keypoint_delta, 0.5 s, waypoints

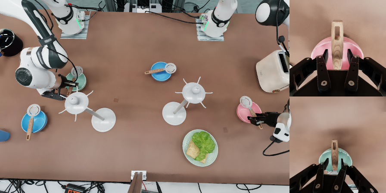R -445 861 376, 7 94 32, -98 -1 22, 50. L 633 870 173, -13 94 33, -94 0 -35, 50. Camera 931, 0 95 32, 100 0 0

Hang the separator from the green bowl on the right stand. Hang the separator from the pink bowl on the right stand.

R500500500500500500500500500 L500496502496501500505501502
